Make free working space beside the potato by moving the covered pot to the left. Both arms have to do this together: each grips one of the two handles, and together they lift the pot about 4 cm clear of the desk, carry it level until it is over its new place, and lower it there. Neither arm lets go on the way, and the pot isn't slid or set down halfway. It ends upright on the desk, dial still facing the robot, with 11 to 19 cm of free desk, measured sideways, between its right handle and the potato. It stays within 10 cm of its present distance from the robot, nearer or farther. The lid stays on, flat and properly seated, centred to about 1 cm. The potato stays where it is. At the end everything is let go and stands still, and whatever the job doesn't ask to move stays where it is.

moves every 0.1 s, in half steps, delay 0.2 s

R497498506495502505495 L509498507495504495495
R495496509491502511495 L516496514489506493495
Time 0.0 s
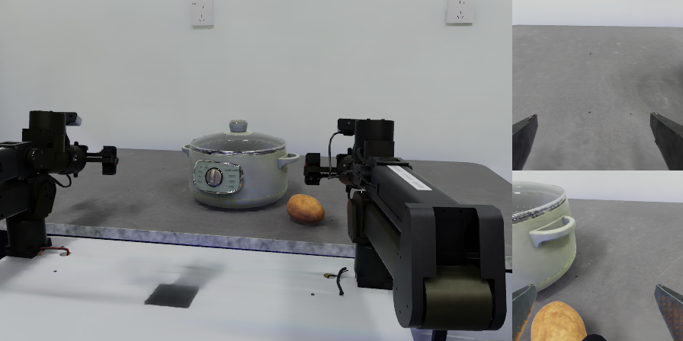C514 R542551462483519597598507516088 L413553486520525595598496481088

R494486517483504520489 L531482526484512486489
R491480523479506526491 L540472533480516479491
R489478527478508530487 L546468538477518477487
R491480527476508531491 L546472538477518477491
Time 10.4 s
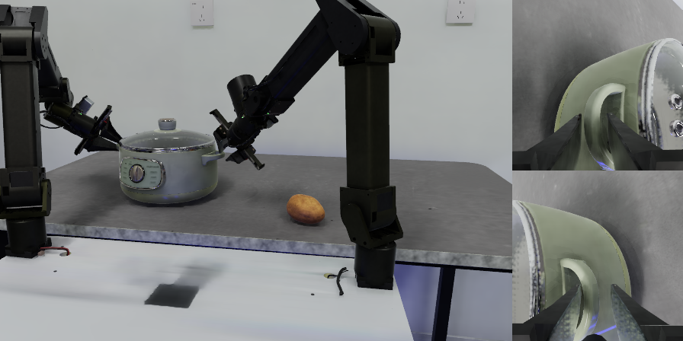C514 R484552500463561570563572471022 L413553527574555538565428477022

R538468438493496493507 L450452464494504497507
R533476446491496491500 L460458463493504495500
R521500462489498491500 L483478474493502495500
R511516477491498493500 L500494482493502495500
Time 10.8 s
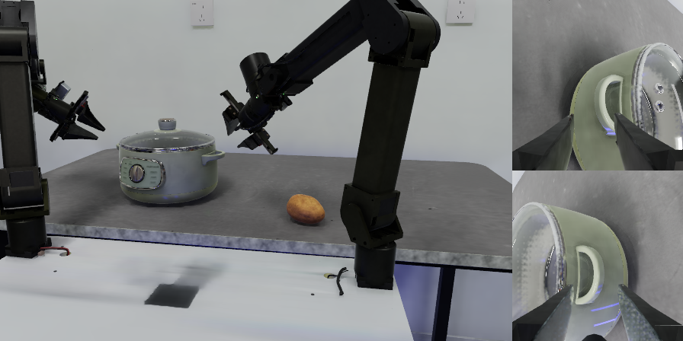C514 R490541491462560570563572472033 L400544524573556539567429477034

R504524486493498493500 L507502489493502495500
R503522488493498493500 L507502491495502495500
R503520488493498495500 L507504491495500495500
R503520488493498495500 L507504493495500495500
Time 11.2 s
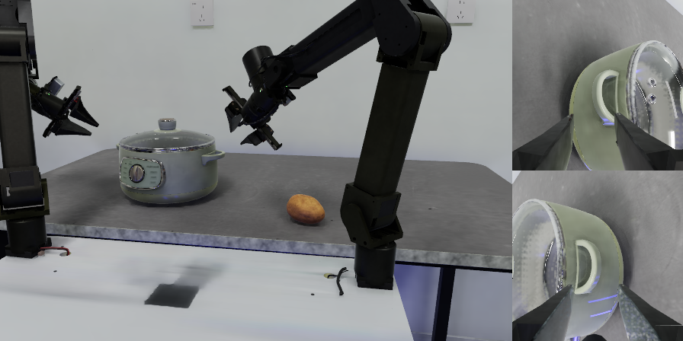C514 R491539489462562569564571471033 L398541522573556538566429477034

R503516492495498495500 L505502493494500497500
R501512494 L505502495
R500506496
hold
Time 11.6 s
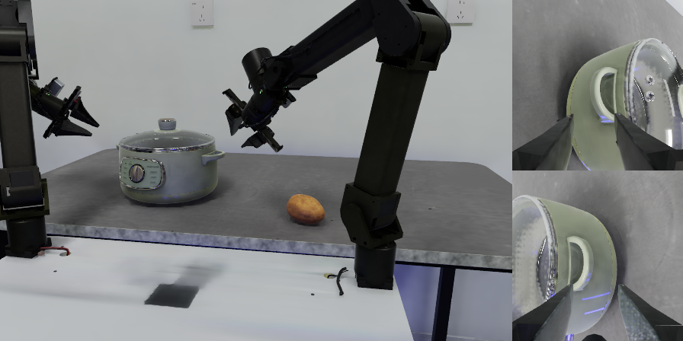C514 R492541488463564567565569469033 L398542521574556537565428478034

hold
hold
hold
hold
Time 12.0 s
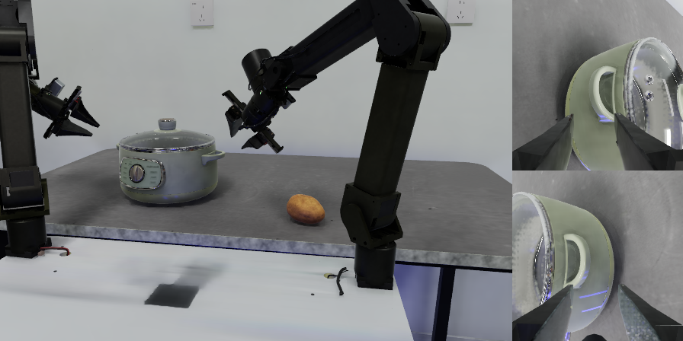C514 R492542487463565567566569469033 L399542521574556537565427478034

hold
hold
hold
hold
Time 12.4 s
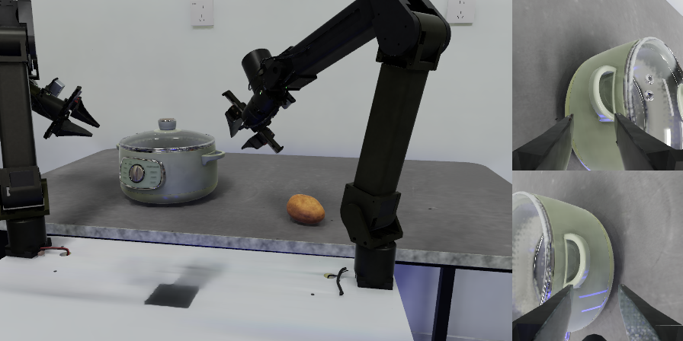C514 R492542487463565566566569469033 L399542521574556536565427478034

hold
hold
hold
hold
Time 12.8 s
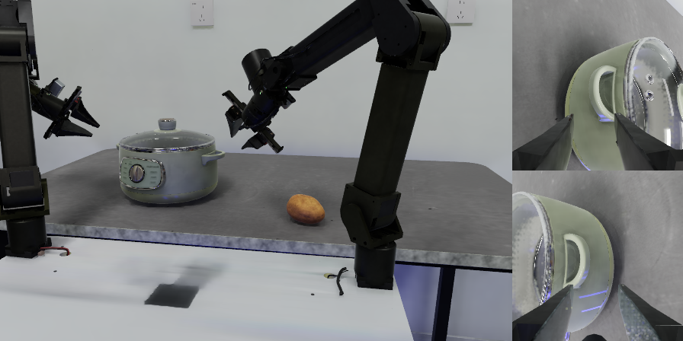C514 R492542487463565566566569469033 L399542521575556536565427478034

hold
hold
hold
hold
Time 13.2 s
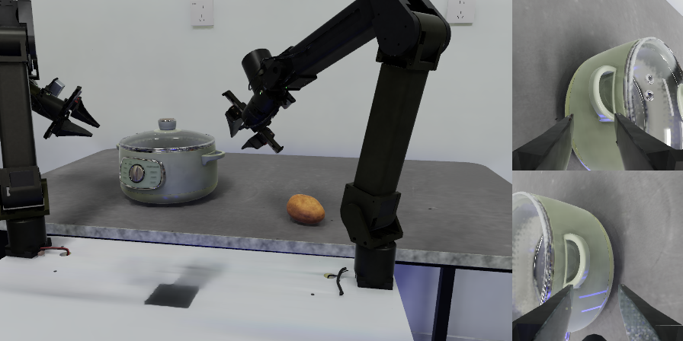C514 R492542487463565566566569469033 L399542521575556536565427478034

done
